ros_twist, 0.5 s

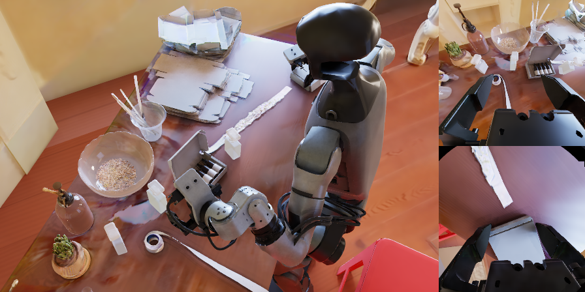R 184 -338 28, 18 22 -96, 75 -66 -1, 76. L 217 293 194, 75 -28 -60, -31 -95 4, 82. Camera -60 646 1005, 28 -51 -81, -88 -48 0

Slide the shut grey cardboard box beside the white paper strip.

right_twist: {linear: {x: -0.076, y: 0.018, z: 0.007}, angular: {x: -0.08, y: 0.06, z: 0.56}}
right_gripper: {position: 0.076}
left_twist: {linear: {x: 0.000, y: 0.000, z: 0.000}, angular: {x: 0.00, y: 0.00, z: 0.00}}
left_gripper: {position: 0.082}
